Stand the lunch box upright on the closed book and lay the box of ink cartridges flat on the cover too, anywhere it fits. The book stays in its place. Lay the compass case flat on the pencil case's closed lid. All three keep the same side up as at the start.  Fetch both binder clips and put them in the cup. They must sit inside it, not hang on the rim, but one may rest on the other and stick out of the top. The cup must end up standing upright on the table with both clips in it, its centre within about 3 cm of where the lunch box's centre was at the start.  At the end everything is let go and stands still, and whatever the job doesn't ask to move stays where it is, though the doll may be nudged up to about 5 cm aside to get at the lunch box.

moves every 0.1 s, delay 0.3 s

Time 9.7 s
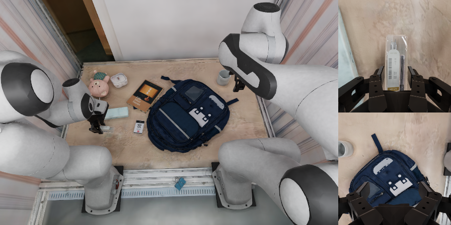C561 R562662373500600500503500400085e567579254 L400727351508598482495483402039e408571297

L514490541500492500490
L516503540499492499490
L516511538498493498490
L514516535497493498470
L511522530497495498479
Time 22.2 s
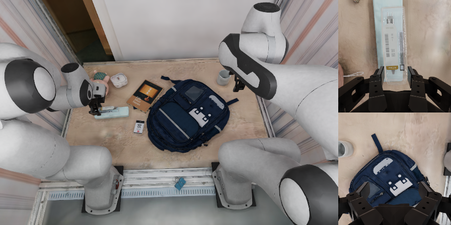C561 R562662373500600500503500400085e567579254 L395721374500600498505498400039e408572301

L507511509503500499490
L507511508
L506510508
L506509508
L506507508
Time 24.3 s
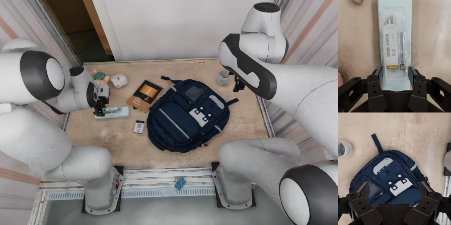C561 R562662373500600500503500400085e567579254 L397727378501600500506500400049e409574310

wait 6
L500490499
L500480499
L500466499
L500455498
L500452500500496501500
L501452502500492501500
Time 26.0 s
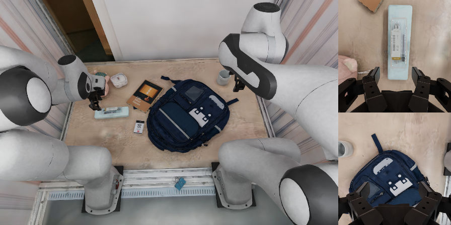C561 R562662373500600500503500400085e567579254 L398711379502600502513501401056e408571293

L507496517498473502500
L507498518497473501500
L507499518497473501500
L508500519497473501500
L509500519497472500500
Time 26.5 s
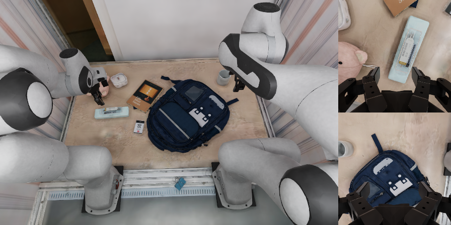C561 R562662373500600500503500400085e567579254 L400707384501600503542502409056e409571292

L510501519497472500500
L510501520497472500500
L510501520497472500500
L510501520498472500500
L510501520498472500528
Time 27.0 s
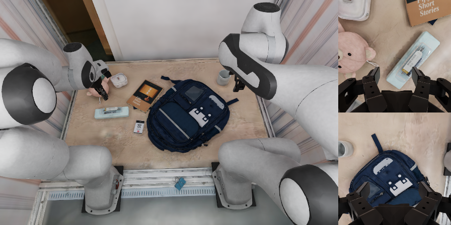C561 R562662373500600500503500400085e567579254 L402705390500600503569502428056e410571296

L511501519498473500528
L511501519497473499525
L511501520497473499517
L511501520497472499509
L511502520498472500500
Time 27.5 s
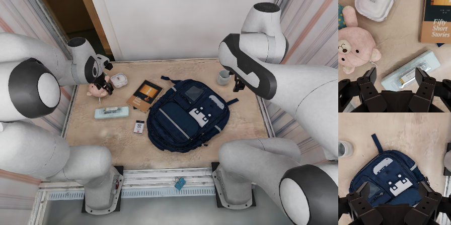C561 R562662373500600500503500400085e567579254 L404704396500600503587502451068e411572300

L511502520498472500500
L511502520498473500500
L511502520497473500500
L511501520497473500500
L512502521498473500500
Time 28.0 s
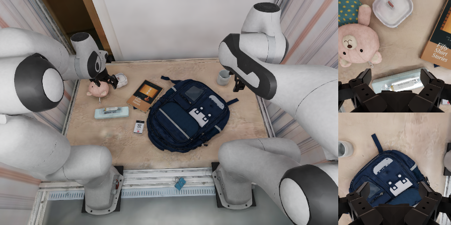C561 R562662373500600500503500400085e567579254 L407703402500600503599500484085e411573304

L512502521498473500500
L513502520498473500500
L513502520497472500500
L514502520497472500500
L514502521498473500500
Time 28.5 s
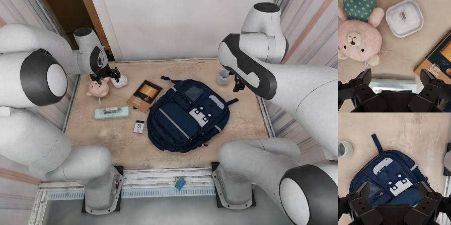C561 R562662373500600500503500400085e567579254 L409703408500600503599499516085e411574309

L514503521498473500500
L513503520498473500500
L513504520497472500500
L513504520497472501500
L513504521498472501500
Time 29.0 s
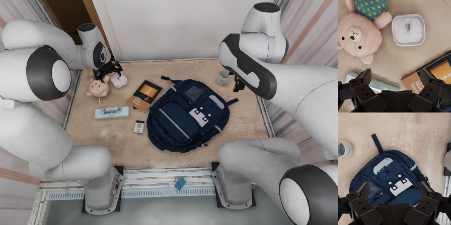C561 R562662373500600500503500400085e567579254 L412702414500600502590499544085e412575313

L512505521498472501500
L511505521498472501500
L510506521498472501500
L510506522498472501500
L510506522498472501500
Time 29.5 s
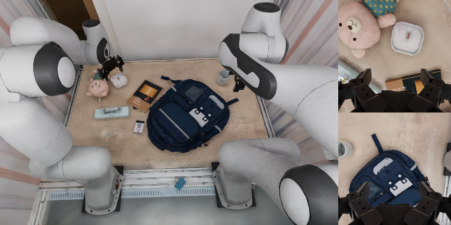C561 R562662373500600500503500400085e567579254 L415702420500600502568498573085e412577318

L511507522498472501500
L511508522498472500500
L512510522498472500500
L512511522498471500500
L512513522498471500500
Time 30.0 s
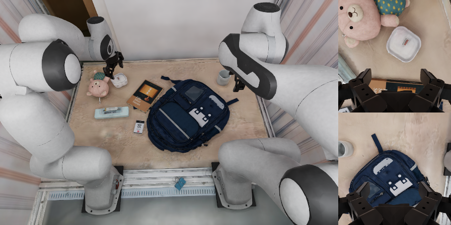C561 R562662373500600500503500400085e567579254 L417703426500600502540498592085e414580323

L513514522498470500500
L513517522498470500500
L513519523498470500500
L513524522498472501500
L512527521498475501500
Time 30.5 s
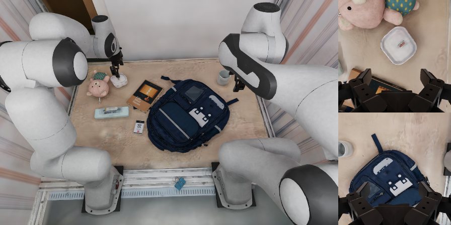C561 R562662373500600500503500400085e567579254 L420706432500600502511498599085e415582329

L511527519498478501500
L508521516499485500500
L507518513499489500500
L505516511500492500500e516513513
L505515510501494501500e518512511
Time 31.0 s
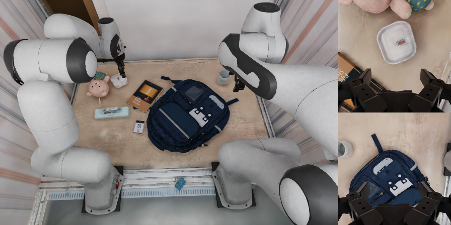C561 R562662373500600500503500400085e567579254 L423714437500600500478500598085e418588336

L506514510501495501500
L507514509501497501500
L506514509501497501500
L505514509501497501500
L504512509501497501500e515511509
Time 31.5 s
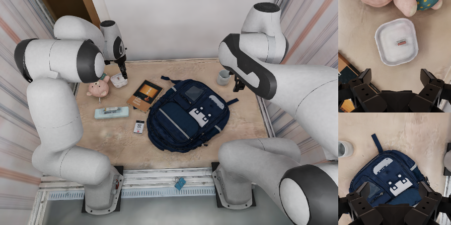C561 R562662373500600500503500400085e567579254 L423718438500600499471501596085e421591340

L505509509501497501500e514510507
L505506509
L506505508
L505504508
L504504508
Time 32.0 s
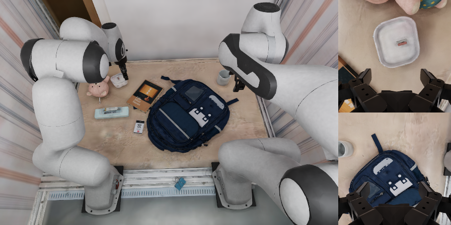C561 R562662373500600500503500400085e567579254 L423721438500600499468501595085e424593341

L503504506
L503504504
L501502502
hold
hold
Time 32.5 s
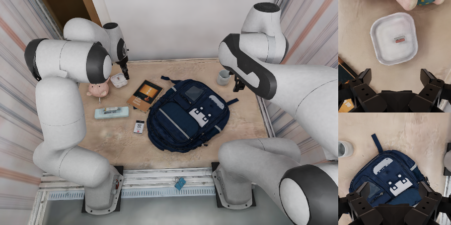C561 R562662373500600500503500400085e567579254 L424722440499600500468500595085e425594342

hold
hold
hold
hold
hold
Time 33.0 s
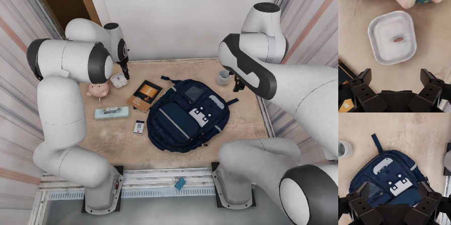C561 R562662373500600500503500400085e567579254 L424723441499600500468500595085e426595343

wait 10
L501502499
L501506498
L501507498
L501510499500499499500
L500512500
L500513501e510508505
L500515502e512510506
L499517503
L498516504
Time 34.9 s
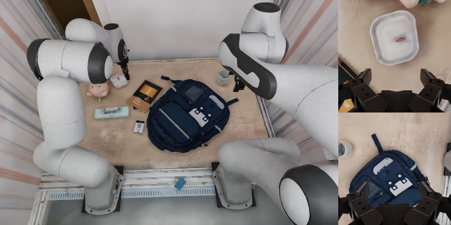C561 R562662373500600500503500400085e567579254 L424723440499600499467500595085e426595342

L497517504
L496516504501501501500
L495515505
L496516505e512512507
L496516505e513512508
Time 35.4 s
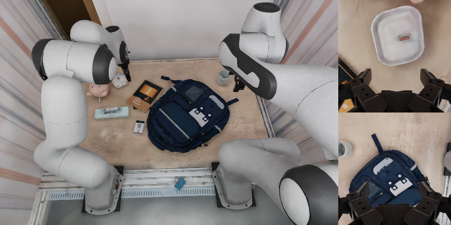C561 R562662373500600500503500400085e567579254 L425726439501600499465501594085e428596343

L496515506
L497516506501503502500
L496516506501503502500
L496515506
L493513506
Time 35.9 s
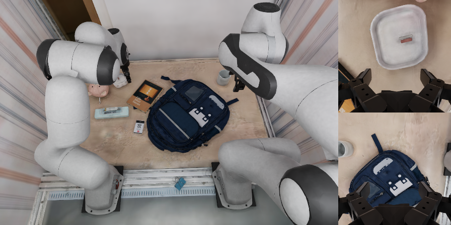C561 R562662373500600500503500400085e567579254 L425730439501600499464502593085e430598344

L491511504
L491509505
L490508503
L489508501e506505503
L491508501e507506503
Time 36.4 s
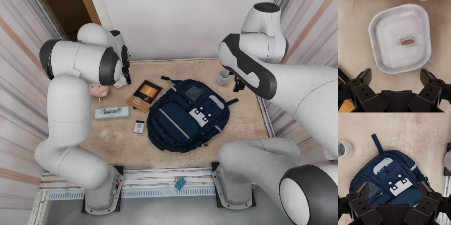C561 R562662373500600500503500400085e567579254 L425732439500600498464501593085e431599345

L491507503
L492507505
L493507508
L492507509
L491508509501497501500
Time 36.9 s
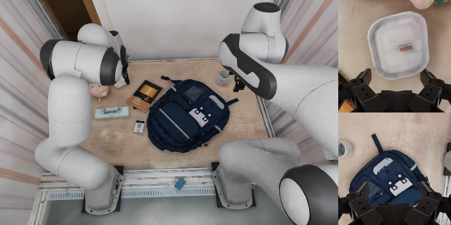C561 R562662373500600500503500400085e567579254 L422732438500600499464501593085e431599345

L491508508501492501500
L490508507501488501500
L491508507501486501500
L492507506500487501500
L492507505500488502500e518512504
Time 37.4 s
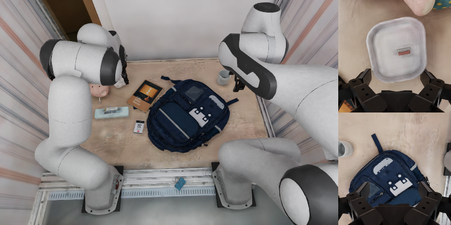C561 R562662373500600500503500400085e567579254 L420732438501600499460501592085e431599345

L494507505500492502500e517511504
L496507504500495502500
L498507504
L498507504
L497506504
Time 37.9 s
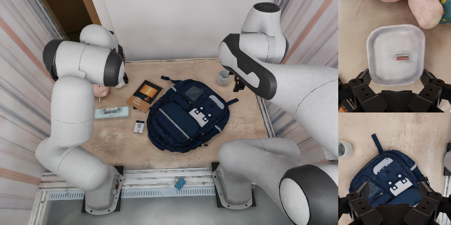C561 R562662373500600500503500400085e567579254 L418732439501600500447501585085e433600345

L496506504
L497506504
L499505504
L500503503
L501501502
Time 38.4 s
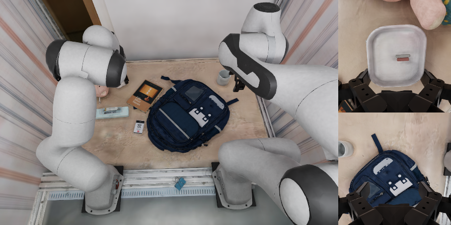C561 R562662373500600500503500400085e567579254 L417733439500600500445500584085e434601346

hold
hold
L499498499
L499499499
hold
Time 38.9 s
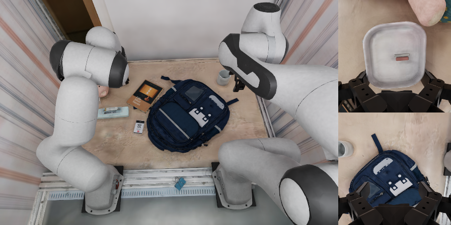C561 R562662373500600500503500400085e567579254 L418734440499600500445500584085e435602347

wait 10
L500499498500500500460
L500499498500500500460
L500499498500500500460
L500499498500500500460
L501499499500500500460
L501499499500500500460
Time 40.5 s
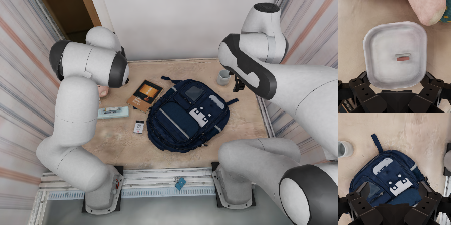C561 R562662373500600500503500400085e567579254 L417734440499600500445500584079e435602347

hold
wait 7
L502491501
L504483502
L510470500500504500490
L513460497500507501490
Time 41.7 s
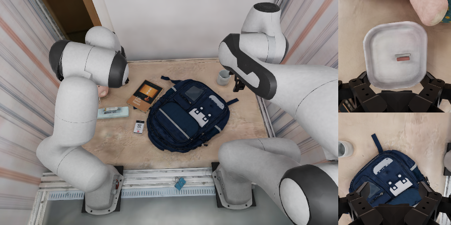C561 R562662373500600500503500400085e567579254 L418734440500600500445500584079e435602346

L520465490500514501490e509480476
L525473483499519501490e510481476
L529485478499524501490
L530494477499525502490
L528498477500526502490
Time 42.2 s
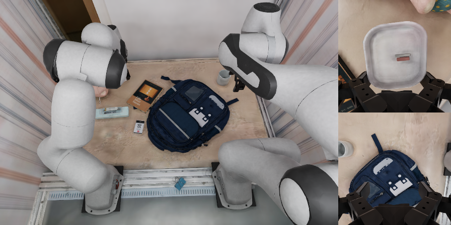C561 R562662373500600500503500400085e567579254 L424724440501600500452500588079e436597341

L527498478501526502490
L528498480502527501490
L529498481502527501490
L530499482502527501490
L530499482502527501490
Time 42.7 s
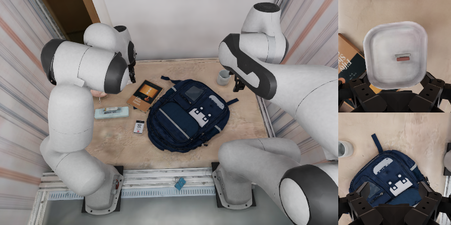C561 R562662373500600500503500400085e567579254 L437721431501600498481502598079e439592335

L530500483502527501490
L530501483503527501490
L530502484503527501490
L530503484503527501490
L528506485502526501490
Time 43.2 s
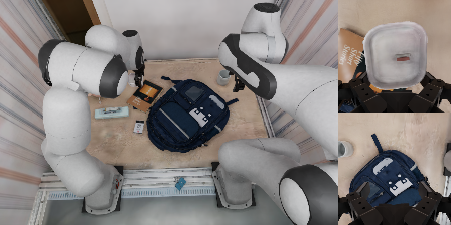C561 R562662373500600500503500400085e567579254 L451721423500600498514502599079e440589330

L525507487502523501490
L518506491503519501490
L513509495503515501490
L508510498503512500490
L506510500502509500490
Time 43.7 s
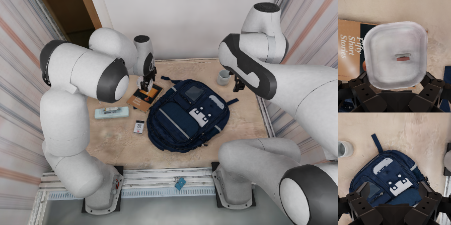C561 R562662373500600500503500400085e567579254 L463723416500600498543502590079e441588327

L503510502502507501490
L501511505502505501490
L499513507503503501490
L498512508503502501490
L498513509502502501490
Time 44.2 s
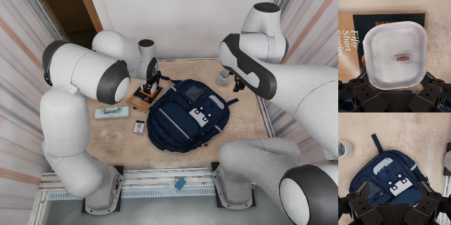C561 R562662373500600500503500400085e567579254 L467725413500600498553502585079e442588327

L498513509
L499513510
L499513510
L499511511
L500510511
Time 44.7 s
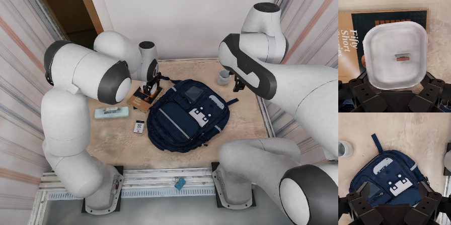C561 R562662373500600500503500400085e567579254 L467727412500600498555502584079e443589327

L500508511
L500508511
L500508511
L500507510
L501505508
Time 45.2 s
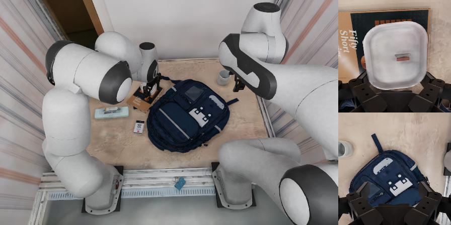C561 R562662373500600500503500400085e567579254 L467728412499600498555502583079e443589328

L502503506
L502501503
L502499501
hold
hold
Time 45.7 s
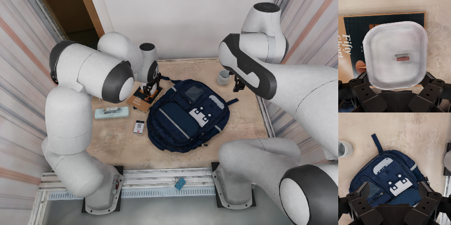C561 R562662373500600500503500400085e567579254 L467731414499600500556501583079e444591330

L499499498
L499499498
L499499498
L499499498
L499499498
L499499498
L499499498
L499499498
L499499498
L499499498
L499499498
L499499498
L499499499
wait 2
L500498499
R486505497500495500483 L500498499500500500514
R473510495500490500483 L500499499500500500506
R460514493500486500486 L505493496500500500506
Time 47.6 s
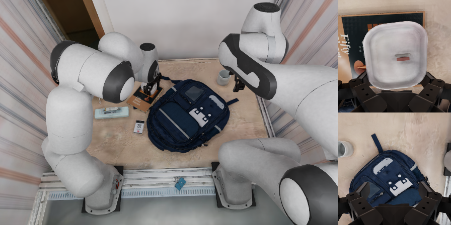C561 R562662373500600500503500400085e567579254 L467731415499600500556501583079e444591330

R452517492501484501495 L509488493
R450518493501483501500 L514483490
R465513496502487502500 L511486490
R465514497502487502500 L508477492
R463515498502486502500 L503469494
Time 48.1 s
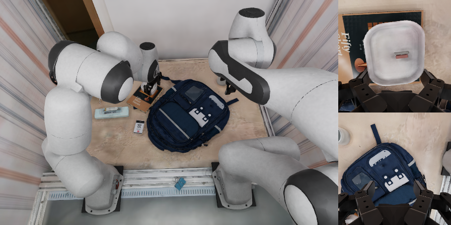C561 R553665371501600498513498401068e569579254 L468729414500600500556500583085e444590329

R456517497501484502500 L500461495
R464514498501487502500 L499468496500498503500
R463515498501487502500 L496466496
R461516498501486502500 L494466496500499503500
R455519496501484502500 L493462496501500503500
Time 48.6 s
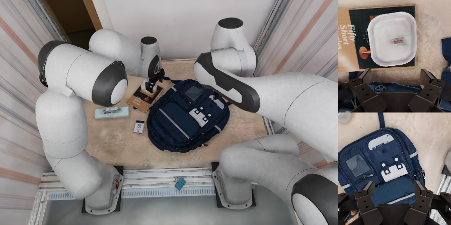C561 R538670367502600499531499405068e571579256 L472719413502600500557499582085e441586324

R464515497501487502500 L494470497
R462516497501487502500 L485475494501502503500
R461517497501486502500 L475481491500504503500
R455519496500484502500 L467483490500507503500
R463516497500487502500 L473488492500506503500
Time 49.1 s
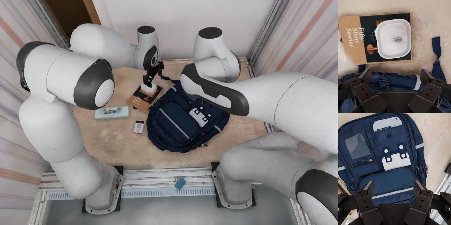C561 R525675364502600499546499411068e572577261 L471706412502600500558499581085e435580318

R461516497500487502500 L468487491500508502500
R458516499500486503500 L464487489501510502500
R453516498500484503500 L458486488501512503500
R450517498499484502500 L453486487501513502500
R450518497499484502500 L452485486500513502500
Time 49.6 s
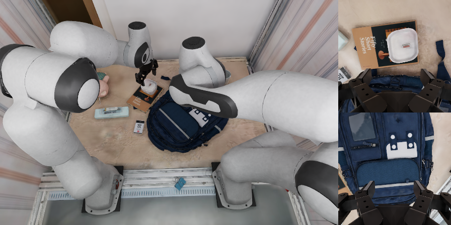C561 R513681362502600500559499419068e571574267 L462700409502600500564499577085e428577313

R451518498499485502500 L452485486500514502500
R451518498499485502500 L452486485501514502500
R452518499499485502500 L452487486501514502500
R454518499499485502500 L455488486501513501500
R454518499499485502500 L454488486501514501500
